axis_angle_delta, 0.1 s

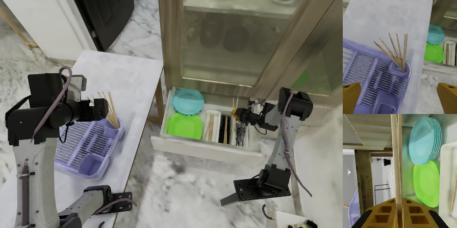R 419 -330 -134, 58 75 -30, -10 -30 -95, 3. L 264 295 310, 61 -9 -79, -10 -99 4, 94. Camera -87 43 860, 47 -2 -88, -9 -100 -2

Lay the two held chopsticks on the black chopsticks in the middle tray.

right position: -0.2 0.1 -0.3; rotation: 0.27 0.88 0.38 0.4; gripper: 0.0
left position: 0.0 0.0 0.0; gripper: 9.3
